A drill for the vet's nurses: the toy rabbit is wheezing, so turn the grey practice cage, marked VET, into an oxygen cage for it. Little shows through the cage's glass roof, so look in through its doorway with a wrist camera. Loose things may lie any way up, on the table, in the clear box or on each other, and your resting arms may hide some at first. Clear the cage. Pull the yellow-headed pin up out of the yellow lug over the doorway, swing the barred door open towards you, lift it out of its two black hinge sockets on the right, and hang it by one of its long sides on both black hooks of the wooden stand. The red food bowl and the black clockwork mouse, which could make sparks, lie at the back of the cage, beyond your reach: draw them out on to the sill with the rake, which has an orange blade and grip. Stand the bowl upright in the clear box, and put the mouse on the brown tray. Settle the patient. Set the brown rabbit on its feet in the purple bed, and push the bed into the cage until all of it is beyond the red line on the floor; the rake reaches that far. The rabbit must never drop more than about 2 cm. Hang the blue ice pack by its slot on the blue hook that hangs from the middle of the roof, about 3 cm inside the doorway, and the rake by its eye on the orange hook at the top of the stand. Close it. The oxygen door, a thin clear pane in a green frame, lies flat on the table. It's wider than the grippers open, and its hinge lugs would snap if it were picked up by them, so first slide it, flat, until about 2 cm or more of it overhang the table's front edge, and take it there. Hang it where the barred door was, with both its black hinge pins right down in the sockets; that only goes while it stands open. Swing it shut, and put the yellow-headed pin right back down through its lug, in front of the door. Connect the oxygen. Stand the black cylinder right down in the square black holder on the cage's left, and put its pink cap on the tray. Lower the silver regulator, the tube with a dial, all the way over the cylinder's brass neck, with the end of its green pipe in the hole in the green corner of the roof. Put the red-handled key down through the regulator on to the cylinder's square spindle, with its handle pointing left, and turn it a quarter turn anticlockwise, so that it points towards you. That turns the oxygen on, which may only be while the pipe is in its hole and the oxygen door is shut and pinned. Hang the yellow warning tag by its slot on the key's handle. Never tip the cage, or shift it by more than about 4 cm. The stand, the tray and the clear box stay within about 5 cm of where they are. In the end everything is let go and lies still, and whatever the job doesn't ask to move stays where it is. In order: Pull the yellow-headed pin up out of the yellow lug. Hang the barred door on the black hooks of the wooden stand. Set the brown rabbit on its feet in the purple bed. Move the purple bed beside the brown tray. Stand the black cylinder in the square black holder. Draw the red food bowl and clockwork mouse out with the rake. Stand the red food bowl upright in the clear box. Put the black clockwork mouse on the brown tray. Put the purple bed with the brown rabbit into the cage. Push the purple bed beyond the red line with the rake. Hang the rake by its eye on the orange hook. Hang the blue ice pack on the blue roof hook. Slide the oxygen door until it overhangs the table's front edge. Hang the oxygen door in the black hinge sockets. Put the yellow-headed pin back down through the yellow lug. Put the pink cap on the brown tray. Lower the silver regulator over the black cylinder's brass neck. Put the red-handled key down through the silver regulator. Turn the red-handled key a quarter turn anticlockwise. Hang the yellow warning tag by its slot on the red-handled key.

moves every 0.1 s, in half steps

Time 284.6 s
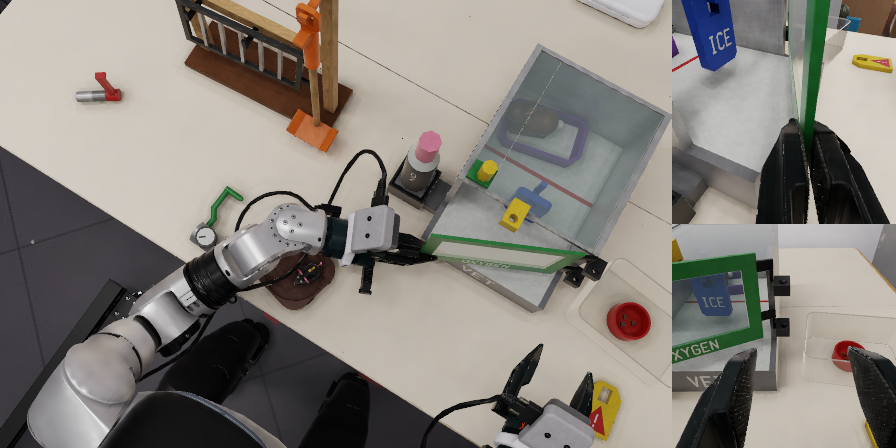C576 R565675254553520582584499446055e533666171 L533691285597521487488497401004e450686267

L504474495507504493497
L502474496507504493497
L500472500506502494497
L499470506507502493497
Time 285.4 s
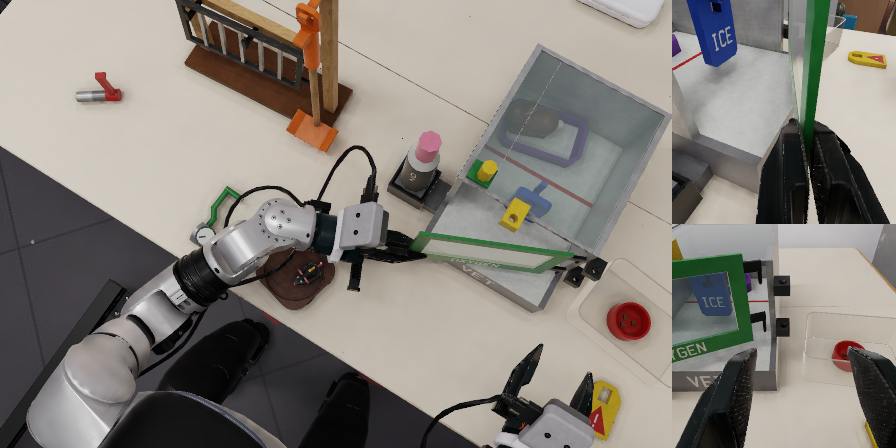C576 R565675254553520582584499446055e533666171 L530690286597521486486497401004e447686267

L510476501507500493497
L512476500506502494497
L512476500506500494497
L510478501506500494497
L510476501507500493497
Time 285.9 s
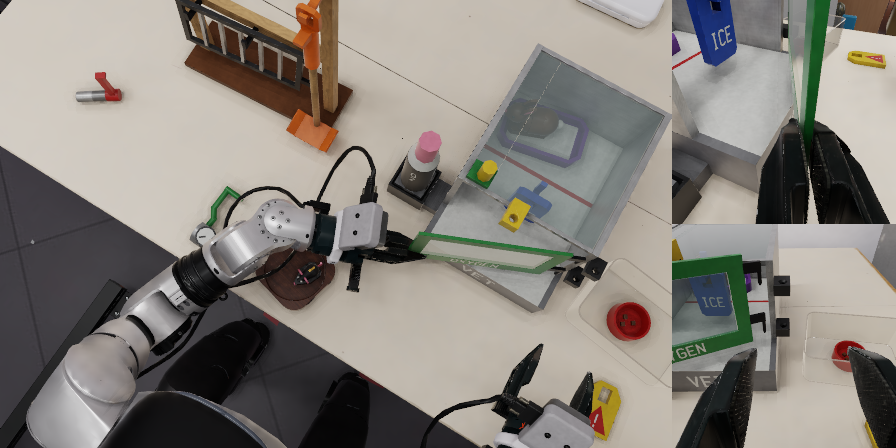C576 R565675254553520582584499446055e533666171 L530690286597521486486497401004e447686267

L512474500507502493497
L512474500507502493497
L512474500507502493497
L512474500507500493497
L513474501507500493497
L510480501506500494497
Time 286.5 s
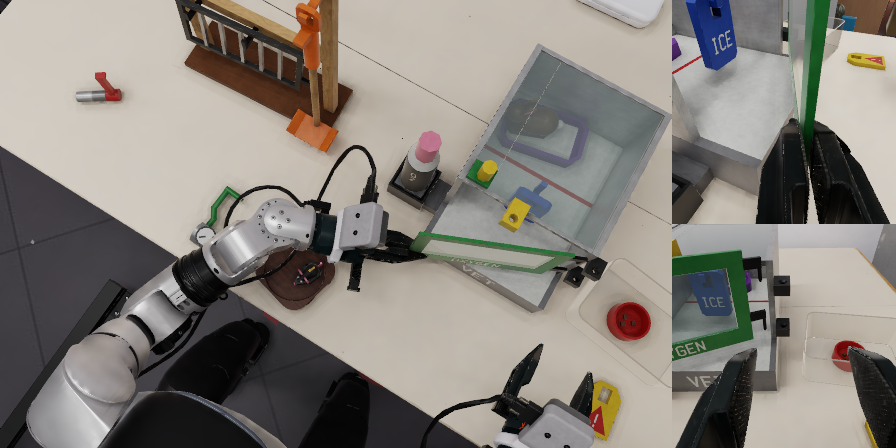C576 R565675254553520582584499446055e533666171 L530689286597521486486498401004e447685267

L510482501506500494497
L507482500506500494497
L507484500504500495497
L507486500
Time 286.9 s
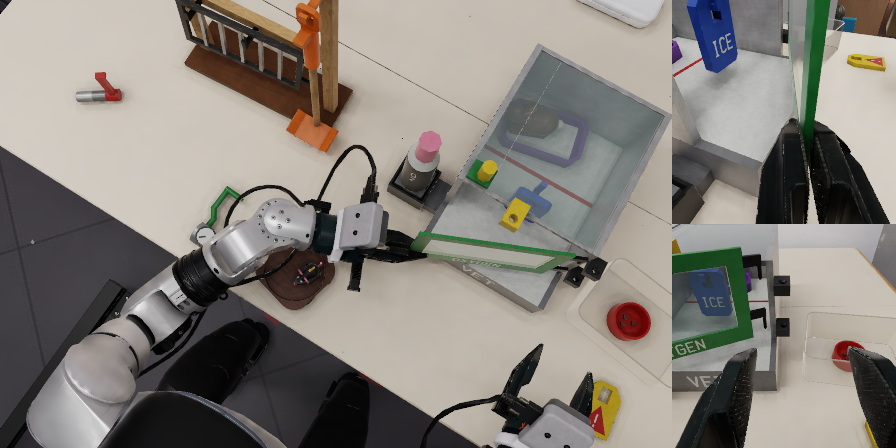C576 R565675254553520582584499446055e533666171 L530689286597520486486498401004e448685267

L507486500
L507486500
L507486500
L507486500
L507486500
L504490499
L503494501
